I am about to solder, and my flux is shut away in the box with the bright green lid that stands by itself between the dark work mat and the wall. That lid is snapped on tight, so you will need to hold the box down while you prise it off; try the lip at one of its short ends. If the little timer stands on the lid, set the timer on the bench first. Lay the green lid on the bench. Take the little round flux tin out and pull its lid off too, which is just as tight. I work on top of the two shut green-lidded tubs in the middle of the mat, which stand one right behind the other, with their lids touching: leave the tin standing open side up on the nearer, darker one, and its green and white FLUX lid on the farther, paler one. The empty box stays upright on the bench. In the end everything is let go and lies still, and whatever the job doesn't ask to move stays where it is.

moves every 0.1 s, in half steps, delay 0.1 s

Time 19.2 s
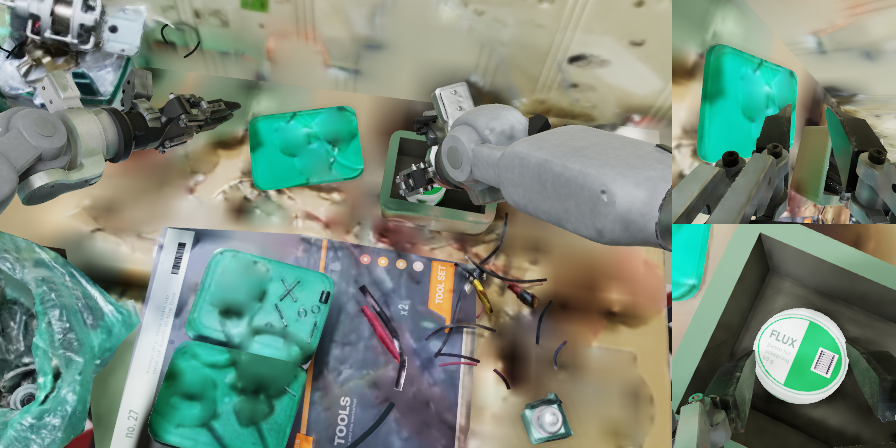C565 R530746385488594533595501533062e587620300 L465724399571550550553416508023e388637285

hold
R500482498
R500464498
R500430504
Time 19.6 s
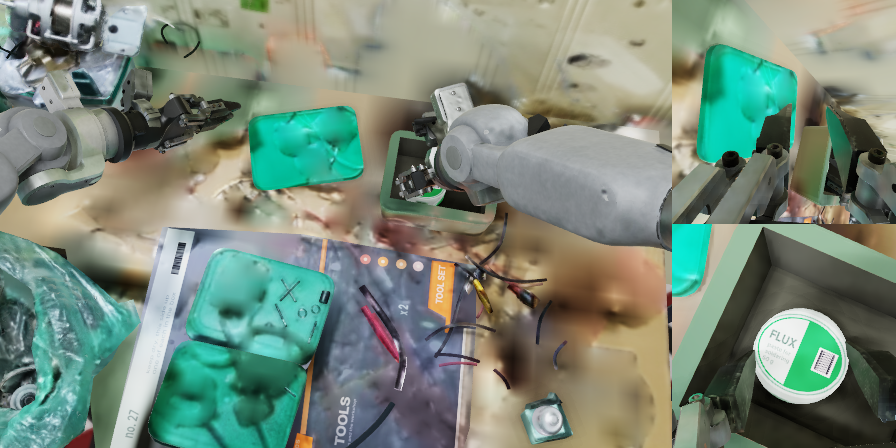C565 R530745384488594532595501533062e588619300 L465724399571550550553416508023e388637285

R501406510
R499412510
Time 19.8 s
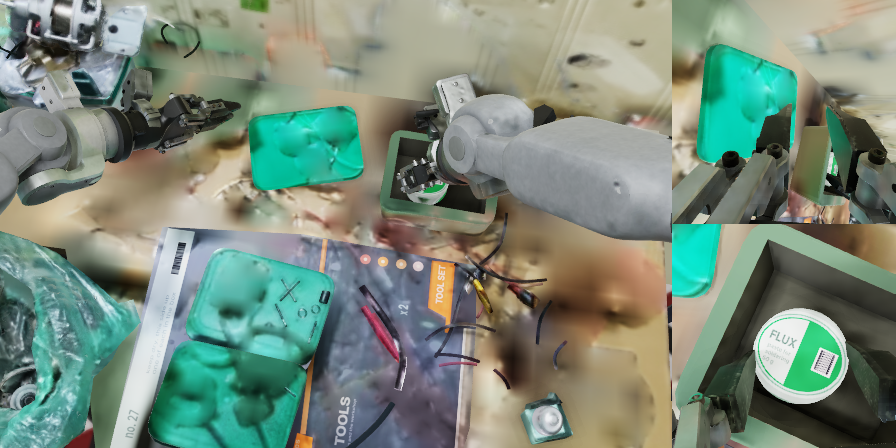C565 R530738383489594532595501533062e589615299 L465724399571550550553416508023e388637285

R499430510
R500462504e496464496
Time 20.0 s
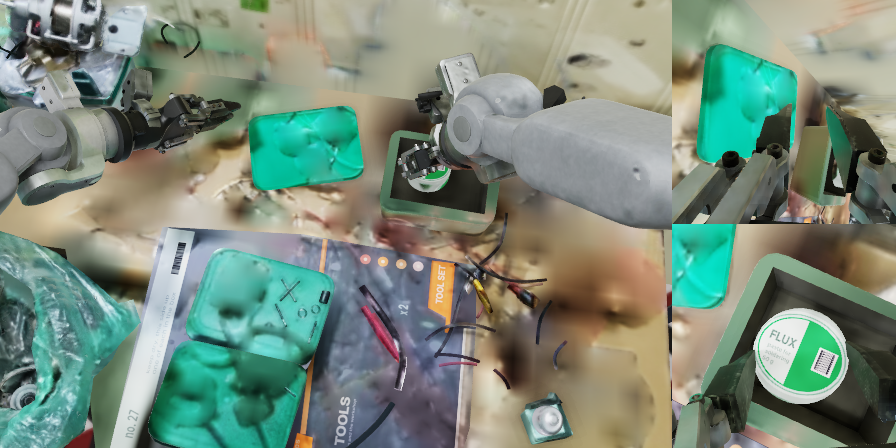C565 R529731384488594532595501533062e591610298 L465724399571550550553416508023e388637285

R502482506e492476499
R504494504
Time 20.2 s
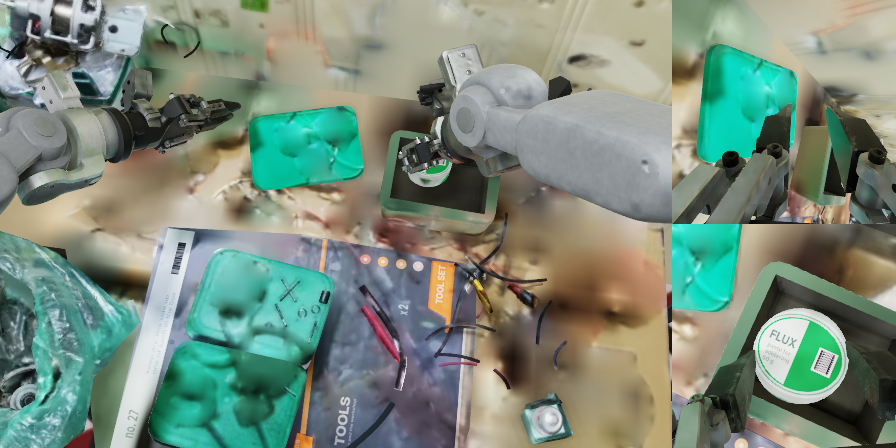C565 R529728384488594532595501532062e591607297 L465724399571550550553416508023e388637285

R500496504
R498494504
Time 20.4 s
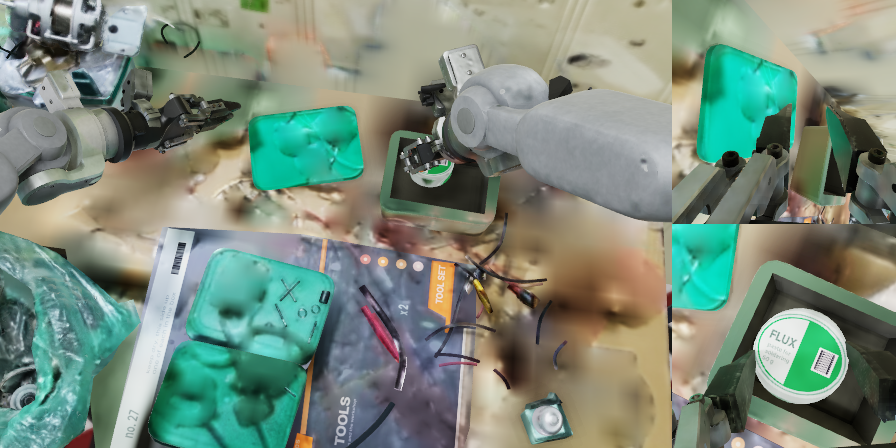C565 R530728384488594532595501532062e590606297 L465724399571550550553416508023e388637285

R498494504
R500496504
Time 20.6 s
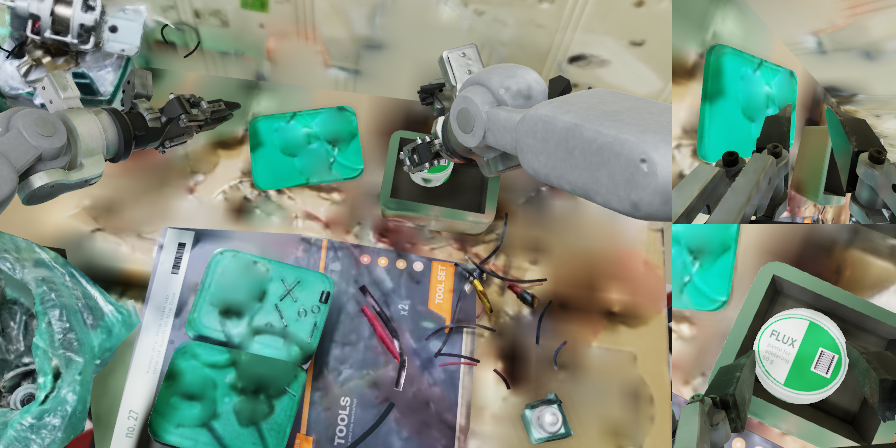C565 R530728384488594533595500533062e590606297 L465724399571550550553416508023e388637285

hold
hold
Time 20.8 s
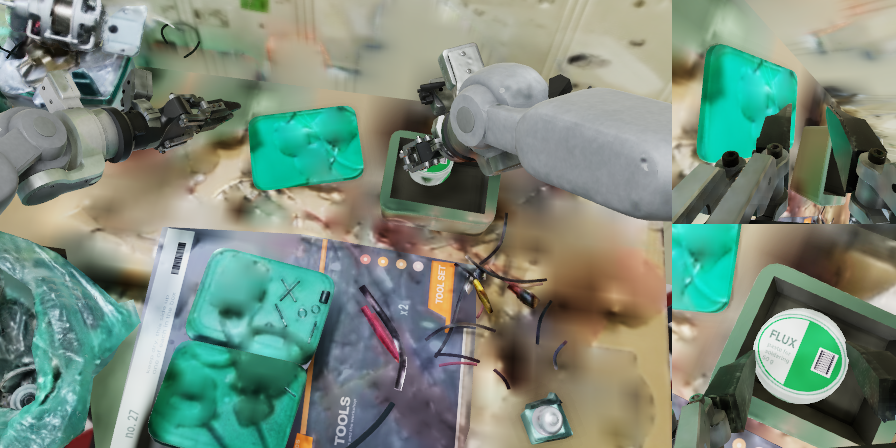C565 R530727384488594533595501533062e590606297 L465724399571550550553416508023e388637284

L499494484502500502500
L498486468506502506500
L499478454510506505500
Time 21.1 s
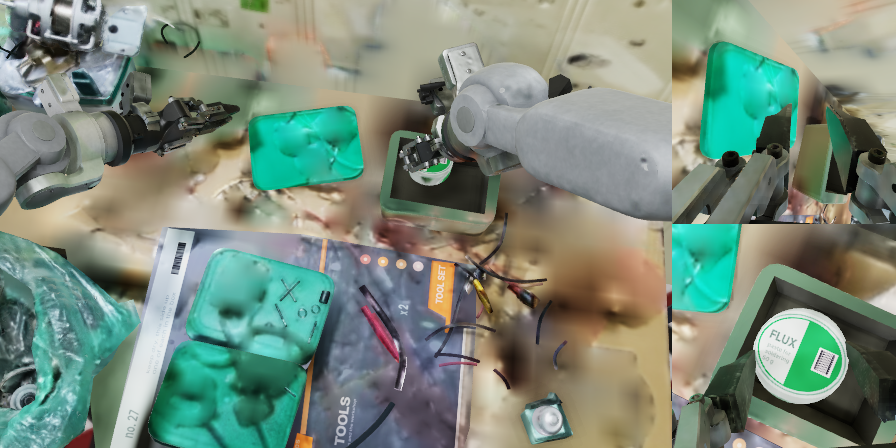C565 R530727384488594533595501533062e590606297 L464724397570550550555417507023e386636283

Re484482503 L504474446510508505500
R491488489500492500490e486468499 L504476442511506507500
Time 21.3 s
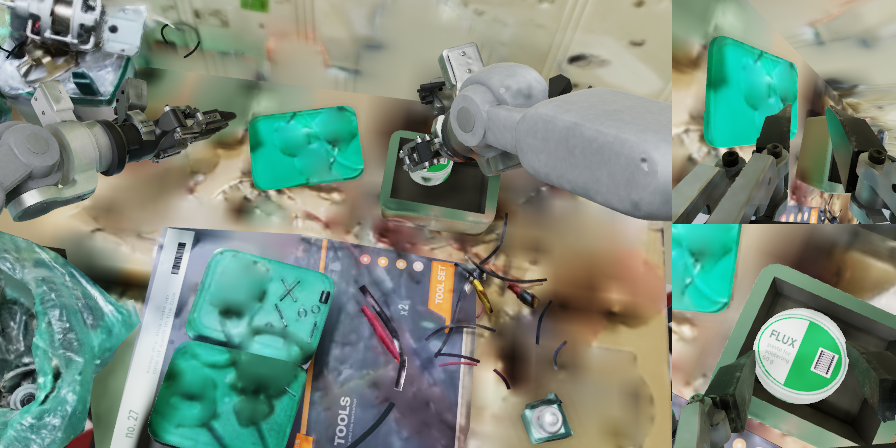C565 R529727384488594533595501532062e590606297 L464721392570550551557418503023e383634279

R482476475500484498490 L504474442511506507500
R467466458500480500490 L506478445510508505500
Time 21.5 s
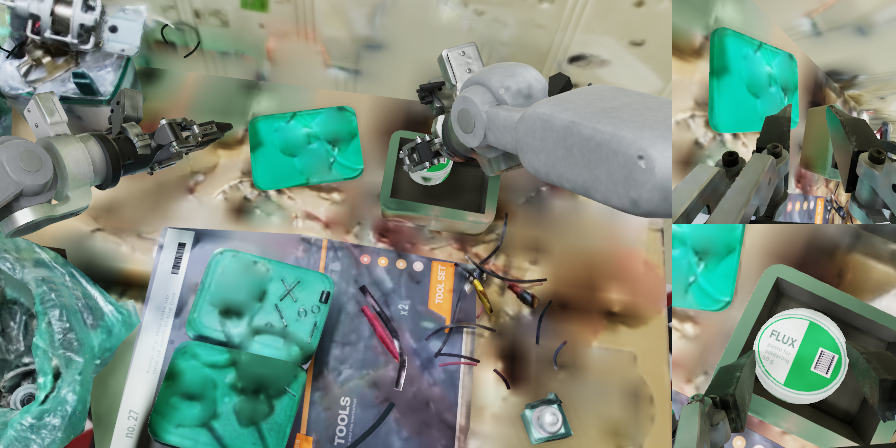C565 R528726383487594533593500536062e589603297 L463719387569550552559419499023e379632275

R462462449498476502490 L505482452510508505500e475496460
R467466452498478502490 L503486462508506505500e480500467
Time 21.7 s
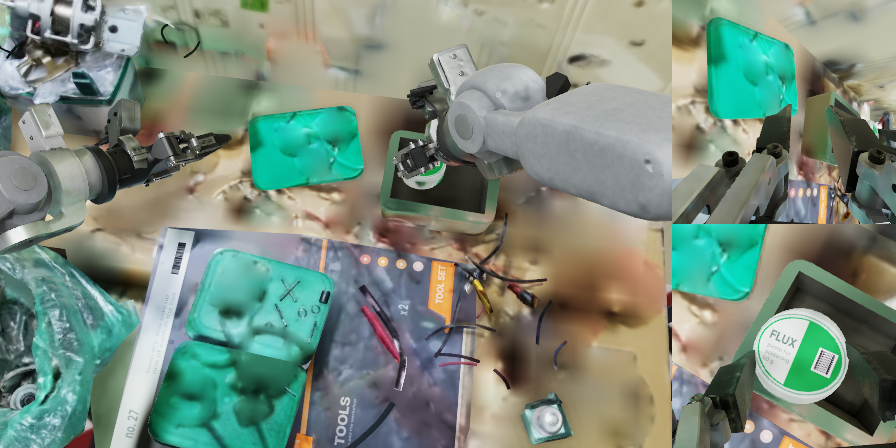C565 R526723380486594532591500541062e589600297 L463718383570550552561421495023e377631272

R471470458500482500490e489450489 L503488458510506505507
R469474452498482500490e481446489 L500488448513510509507
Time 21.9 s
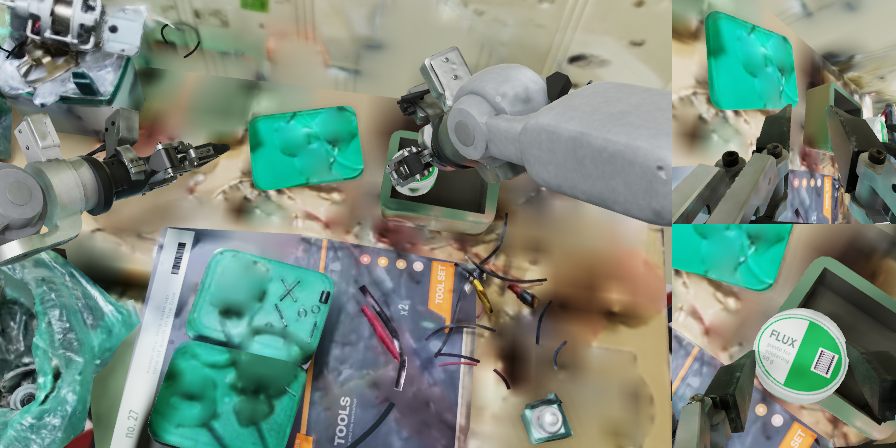C565 R522719374482594530587501550062e590595295 L463716378569550552563423490024e374630267

R466478450498482500490 L500492440515512511510
R466484450500484500490 L500494440517512513507
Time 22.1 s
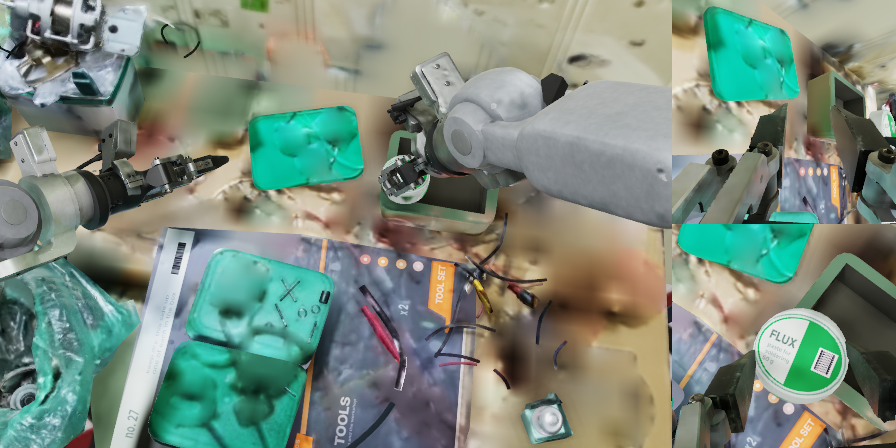C565 R518716370480594529583501555062e588591294 L462715373569550552566426484029e372629263

R462492447500486500490 L502496438515512513511
R462498445498488500490 L502498438515512511508
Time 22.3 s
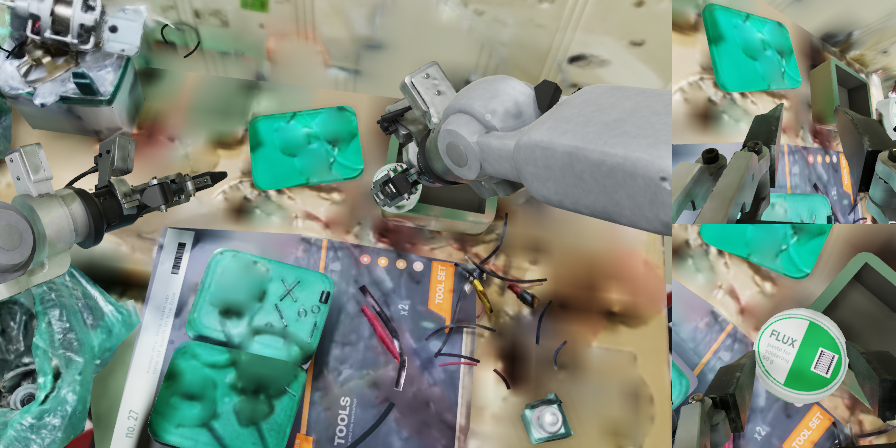C565 R515715365479594528580500560062e588588293 L462715367569551552569431477035e369628258

R460502447498490502490e482478497 L500496440517514513511
R460506447498490502490e478480500 L498500438517514513508
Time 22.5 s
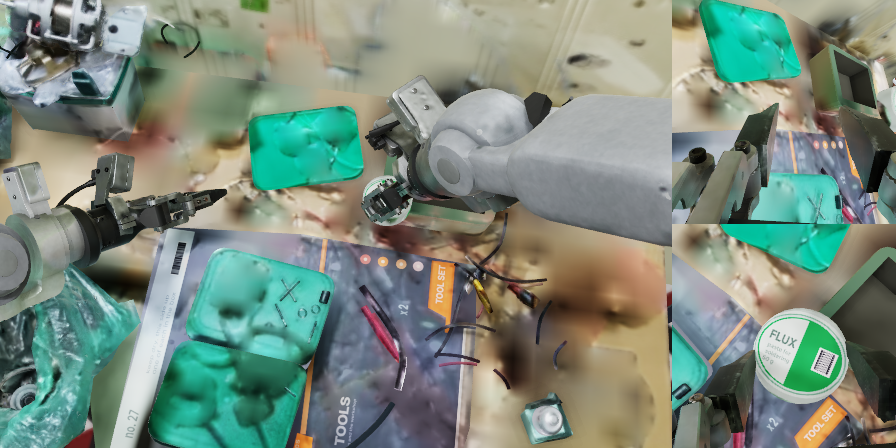C565 R511714360477594527578501563062e588587293 L461714361569551552571436470041e368627254

R464508444498490498490 L500498440517512513511
R464510444498492498490 L500498438515512513508
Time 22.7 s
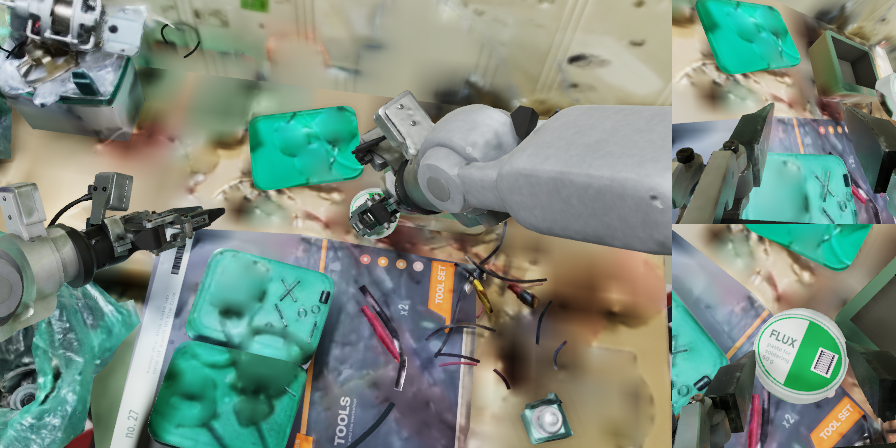C565 R507715355476594526576501565062e586585293 L460714356568551552572442462047e366626249

R460508445498490500490 L502500436515514513511
R460508445498490502490 L500500438515512513508
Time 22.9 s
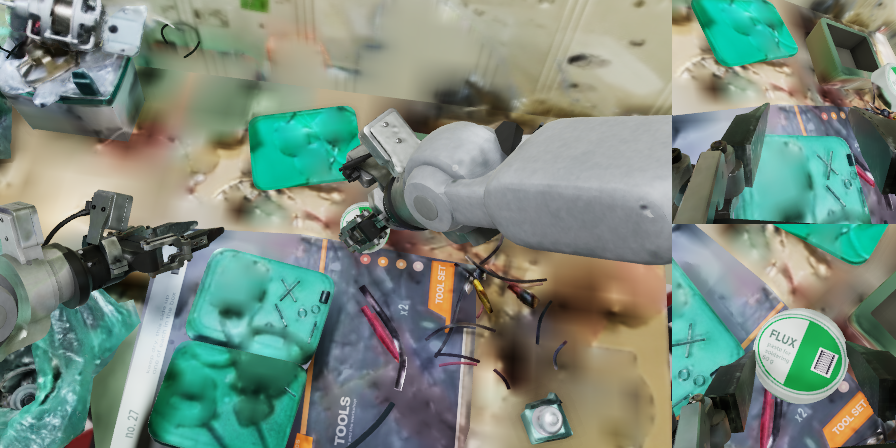C565 R504715350476594525574500567062e584585293 L460713350568552552573449455053e365625245

R462508445500492500490 L500500436515512511511
R462508443500492500490e498510506 L500500436515514511508
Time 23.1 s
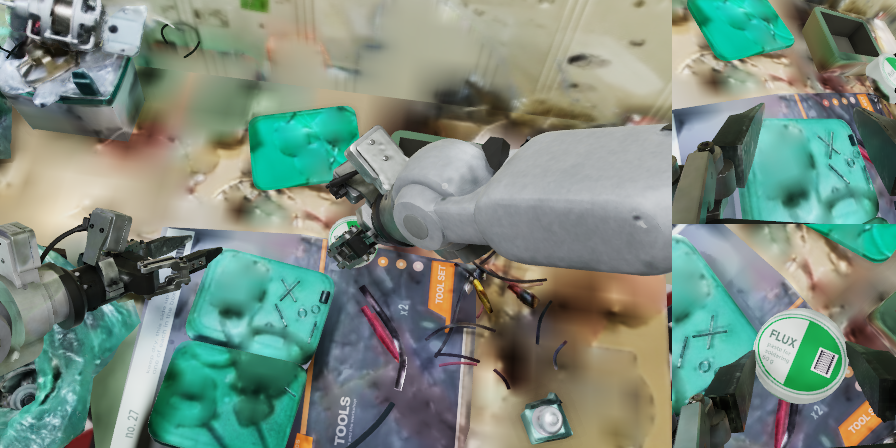C565 R500716345475594525572500570062e583585293 L459713345567553552574455449059e364624240

R460508443498490500490e501516508 L498502438515512513511
R460510443496492502490 L500500438517512513508
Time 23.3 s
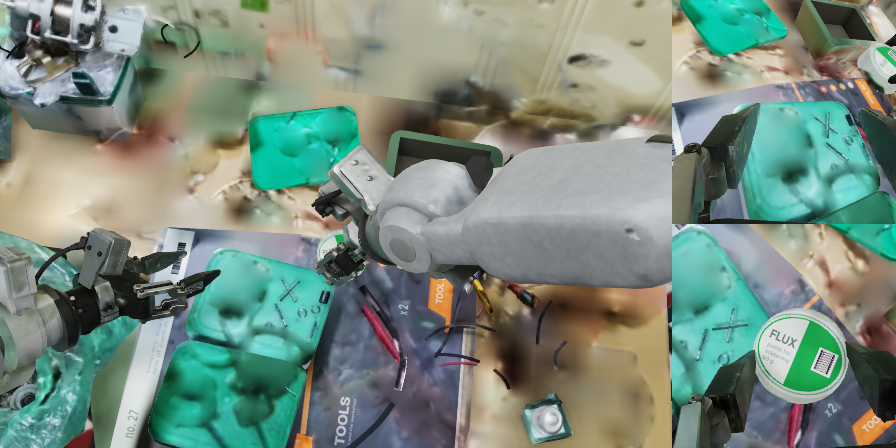C565 R496716340475594525569499572062e583585294 L459713339567553552573462443065e363623235

R462510443496492502490 L502502436515512511510
R462510441498490500490 L500504438515512511507
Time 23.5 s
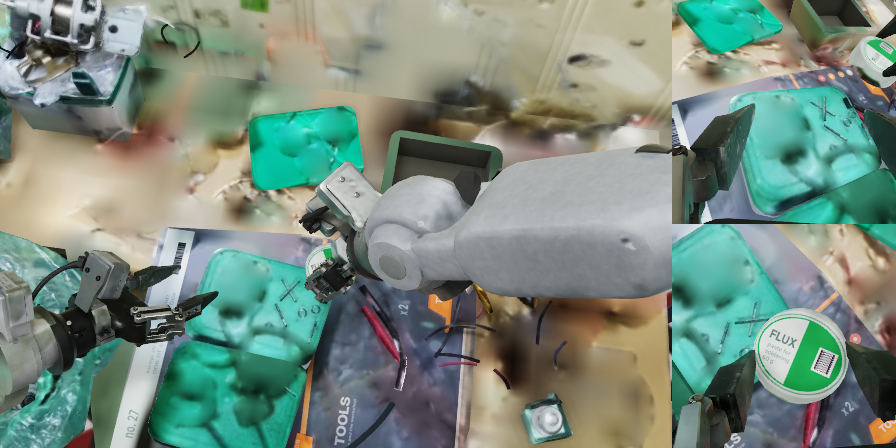C565 R493717335474593524567500574062e582586294 L458712333567553552572470438071e363622230

R462510443498490500490 L500506438515510509508
R460510441498492500490e495526512 L502508438513508507505
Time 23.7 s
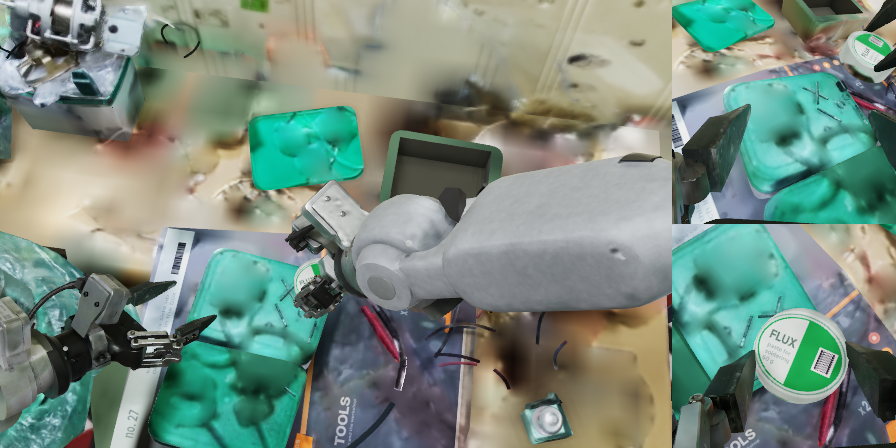C565 R489717330473593523565500576062e581587295 L458712327567553553571477433076e363620225

R462512443498492500490e501534514 L504514436512508505505
R460512439496490502490 L504514438512508503500
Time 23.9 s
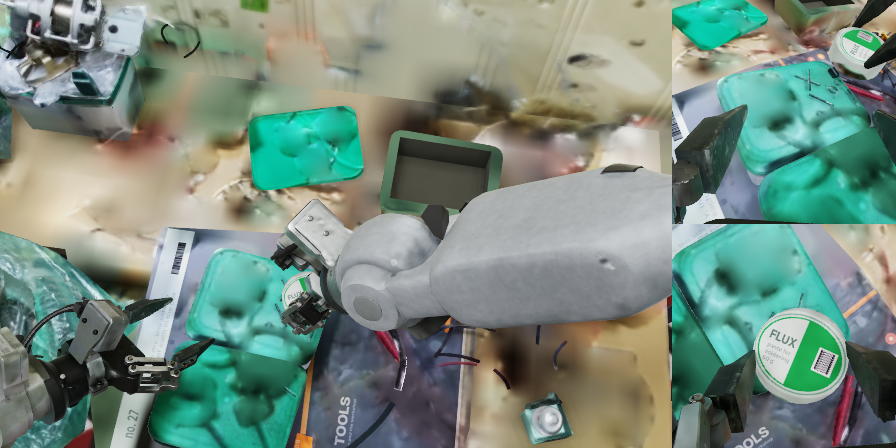C565 R485718326473593523563499578062e580589296 L458713322567552553569483430080e363619221

R462510441496490500490 L502520438510506503500
R462510441498492500490 L502520440512506501500e502480498
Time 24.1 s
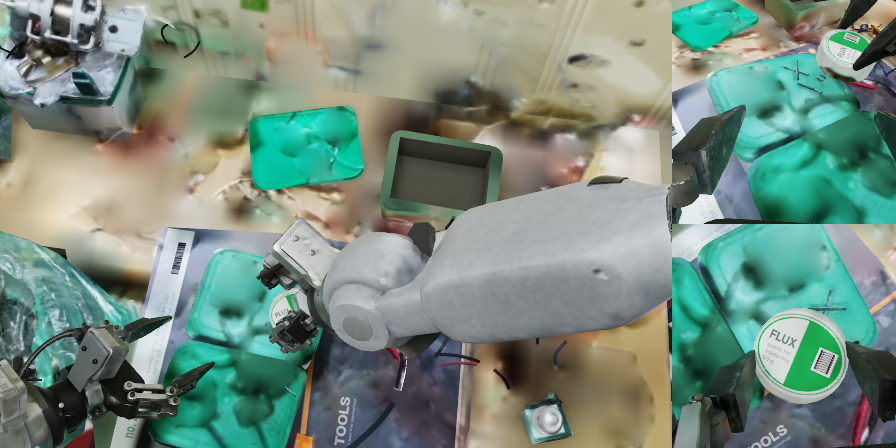C565 R482719320472593521560500580062e579591297 L458714316568550554567488427082e363617218

R462510441498492500490e491536515 L504522438512506499500e500482506
R464512438496490500490e495546516 L502526438510504501500
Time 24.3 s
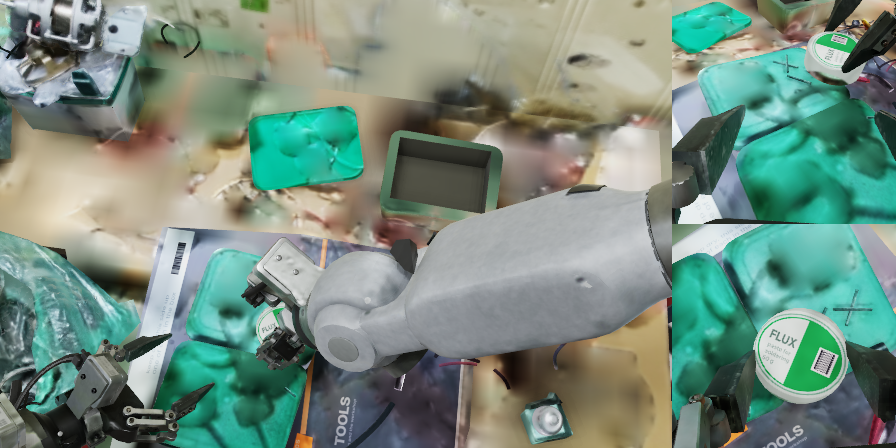C565 R479719317471593521559500581062e576592298 L459714312568548555566491426082e363616218

R460510439496492502490 L500526442510504501500
R464510444498494500490 L502526442508504499500
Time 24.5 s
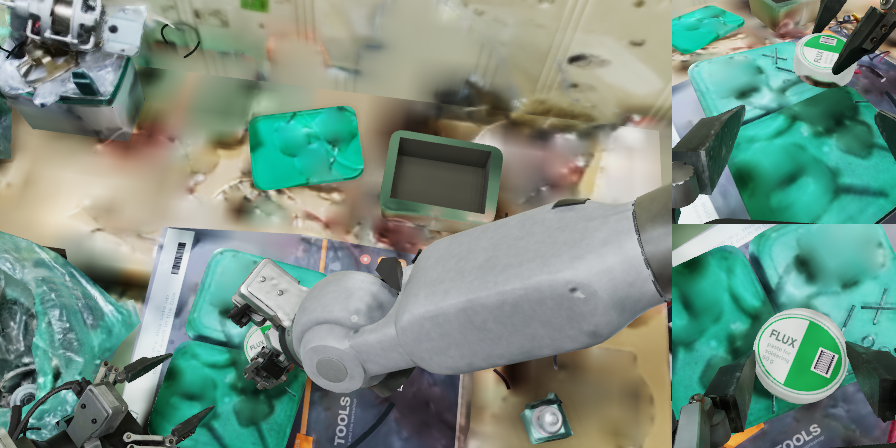C565 R474720311470593520556500583062e576597300 L459717305569545557565496424082e363615219

R477508458e491532511 L499520462
R482506465e501540510 L500516472502502500500
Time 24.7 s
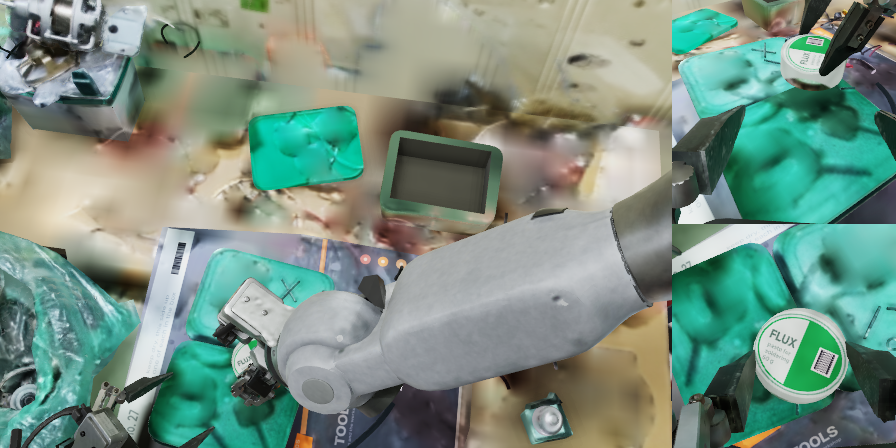C565 R471721306470593520554500584062e574599301 L459719300570543557564498423082e363615219

R480508465 L500510476506502500500
R477508461 L500514474
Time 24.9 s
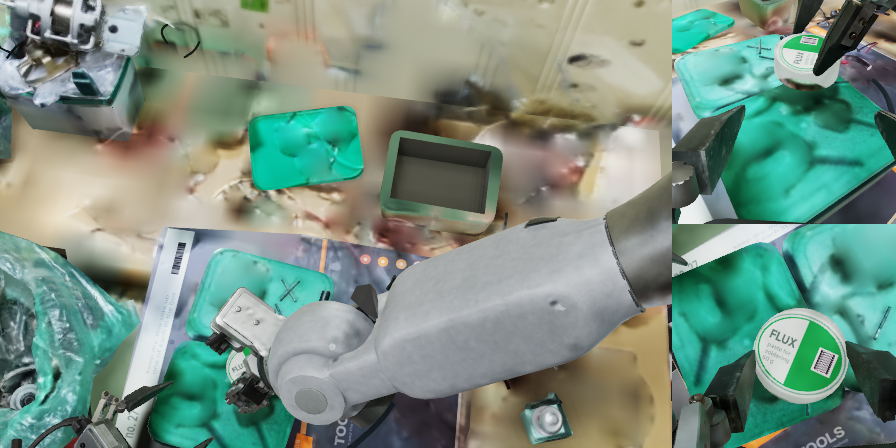C565 R470721304470593520554499584062e573602302 L459719297570542557563500422082e363615220

R484506467 L500512478502502500500
R488506475e502532506 L501506490
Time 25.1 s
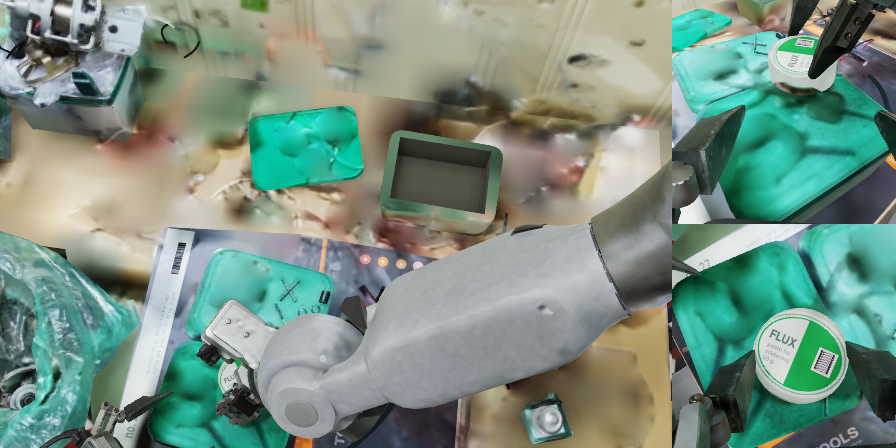C565 R468721302470593519554500584062e572604302 L459720296570542558563501422082e363615220

R490506477e506538506 L500504496
R490506475
